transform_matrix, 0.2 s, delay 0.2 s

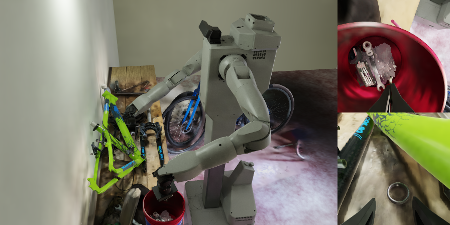R 605 -37 32, 2 91 -41, 100 0 6, 45. L 441 644 202, -7 -26 -96, -95 -29 15, 2. Camera 534 1576 1332, -9 -82 -56, -99 11 0
right matrix: -0.060 0.998 0.024 0.605 0.408 0.003 0.913 -0.037 0.911 0.064 -0.407 0.032; gripper: 0.045
left matrix: 0.318 -0.945 -0.073 0.441 -0.920 -0.290 -0.263 0.644 0.227 0.151 -0.962 0.202; gripper: 0.002

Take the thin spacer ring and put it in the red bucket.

right matrix: -0.060 0.998 0.023 0.605 0.406 0.004 0.914 -0.037 0.912 0.064 -0.406 0.032
left matrix: 0.316 -0.945 -0.077 0.439 -0.919 -0.285 -0.274 0.660 0.237 0.158 -0.959 0.142; gripper: 0.000
